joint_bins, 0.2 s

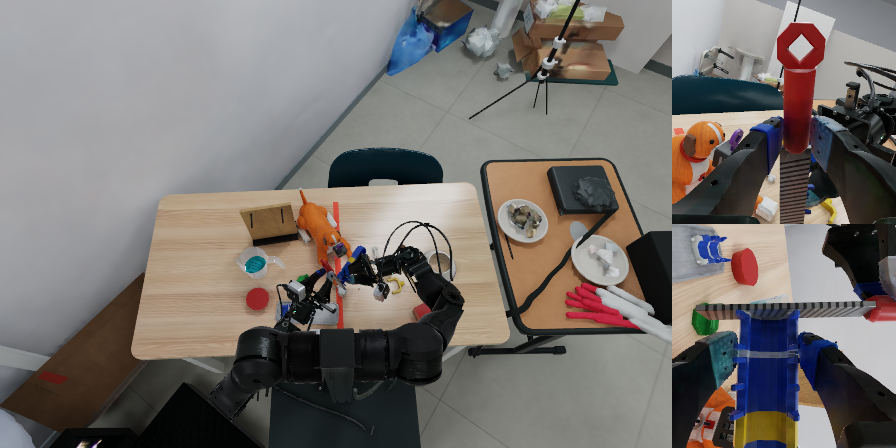R joints 42 30 -68 47 -42 -19 76, 269 -22 168, -16 96 -25, 14 27 95, 38. L joints 18 -29 32 101 -28 -8 -30, 259 25 246, 81 -57 18, -59 -75 30, 17. Camera -122 -6 1276, 46 1 -89, -2 -100 -1

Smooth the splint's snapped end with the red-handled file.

128 128 128 128 128 128 128 0 129 126 126 134 126 130 131 0
